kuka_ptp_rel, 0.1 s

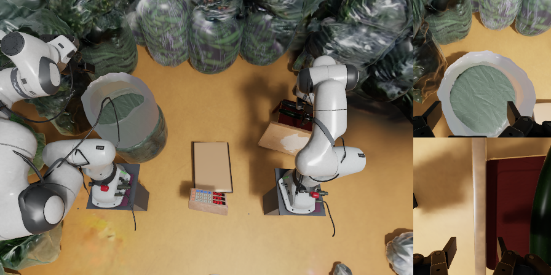R joints 6 59 -22 -108 34 142 -115, 467 -648 341, -27 6 -96, 92 -27 -28, 59. L joints 5 -63 7 -161 1 127 7, 354 532 907, 50 -1 -87, 1 -100 2, 88. Camera -299 -1 1665, 43 0 -90, 3 -100 2

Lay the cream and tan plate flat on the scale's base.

R: PTP_REL {A1 0.17, A2 -0.02, A3 -0.10, A4 -0.13, A5 0.26, A6 0.15, A7 -0.16}
R: GRIP(58.6)
